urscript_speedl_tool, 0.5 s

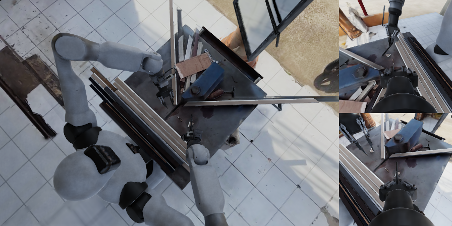R 126 1135 123, 3 88 47, 100 0 -7, 9. L 3 1094 261, 27 81 -52, -89 1 -46, 35. Camera 1219, 0 98 20, 100 0 0

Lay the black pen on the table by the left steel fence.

speedl(in_tool([0.028, -0.055, 0.011, 0.17, 0.01, -0.29]), a=5) # right
rq_move(255) # right
speedl(in_tool([0.000, 0.000, 0.000, 0.00, 0.00, 0.00]), a=5) # left
rq_move(159) # left
